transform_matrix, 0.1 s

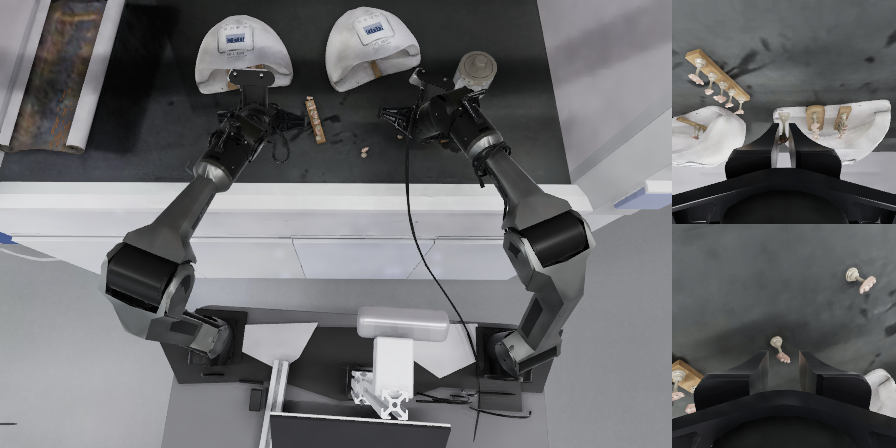R 434 -80 50, 35 22 -91, 14 95 28, 25. L 433 201 99, 67 -1 -74, 2 100 0, 9. Camera -44 40 852, 31 2 -95, 5 -100 0
right matrix: -0.927 0.140 0.348 0.434 0.225 0.949 0.219 -0.080 -0.300 0.281 -0.912 0.050; gripper: 0.025
left matrix: -0.740 0.018 0.672 0.433 0.012 1.000 -0.014 0.201 -0.672 -0.003 -0.740 0.099; gripper: 0.009

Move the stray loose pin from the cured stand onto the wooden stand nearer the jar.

right matrix: -0.889 -0.145 0.433 0.444 -0.087 0.985 0.152 -0.079 -0.449 0.097 -0.888 0.054
left matrix: -0.740 0.018 0.672 0.433 0.012 1.000 -0.014 0.201 -0.673 -0.003 -0.740 0.099; gripper: 0.008
